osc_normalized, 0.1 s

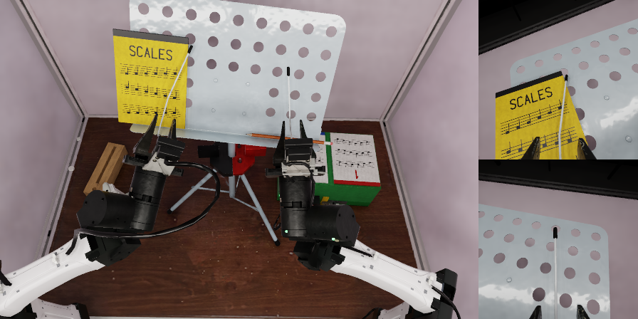R 278 -110 584, 90 4 43, -1 -99 13, 27. L 285 123 582, 88 -21 42, -2 -91 -42, 30. Camera -123 -12 1113, 53 0 -85, 1 -100 1

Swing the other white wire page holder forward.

[0.000, 0.000, 0.000, 0.000, 0.000, 0.000, 0.40, 0.073, -0.002, 0.002, 0.025, 0.110, 0.010, 0.24]
